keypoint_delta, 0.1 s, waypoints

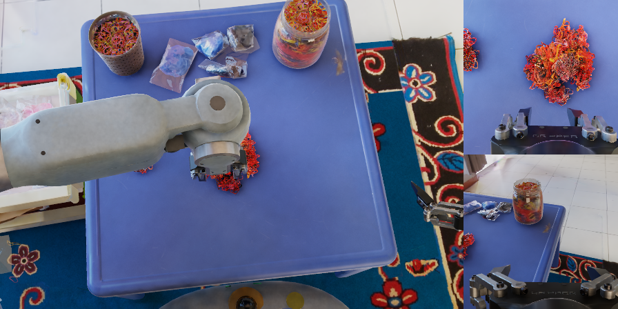R 338 804 222, -30 58 76, 93 1 36, 104. L -22 904 238, 1 100 0, 99 -1 11, 51. Camera 994, 0 96 30, 100 0 0

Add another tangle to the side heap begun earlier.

L524561509503500507496500494
